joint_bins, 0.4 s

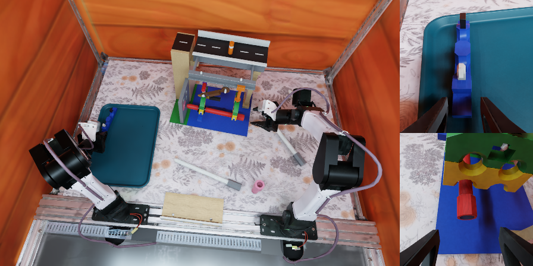R joints 1 103 66 -26 -55 -76, 393 -171 120, 26 82 -51, 96 -15 25, 56. L joints 46 97 24 28 45 35, 312 455 28, 86 -13 -50, -15 -99 0, 32. Camera -135 19 940, 47 2 -88, 8 -100 2

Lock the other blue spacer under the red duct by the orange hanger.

128 128 128 128 128 128 157 124 133 129 135 125 124 89
